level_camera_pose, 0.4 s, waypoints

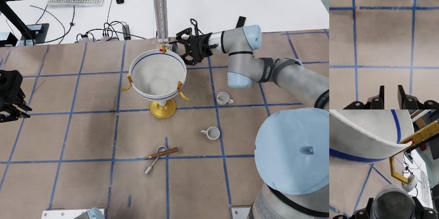R 4 585 545, -82 48 31, -20 -75 63, 57. L -474 508 239, 0 100 0, 3 0 -100, 22. Camera 814, -5 91 42, 100 5 0
R501646386418548531480425563057 L381627310500600500503500400022

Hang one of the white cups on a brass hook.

R501647385418548532481426564016
